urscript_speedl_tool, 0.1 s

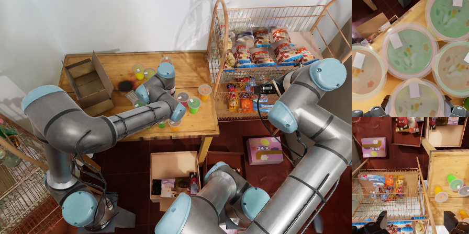R 347 657 470, -2 88 47, -100 -1 -3, 88. L -44 995 605, 0 100 1, -80 0 60, 78. Camera 1066, 0 88 48, 100 0 0

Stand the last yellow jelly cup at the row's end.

speedl(in_tool([0.000, 0.000, 0.000, 0.00, 0.00, 0.00]), a=5) # right
rq_move(0) # right
speedl(in_tool([-0.002, 0.001, -0.060, 0.00, 0.00, 0.00]), a=5) # left
rq_move(144) # left
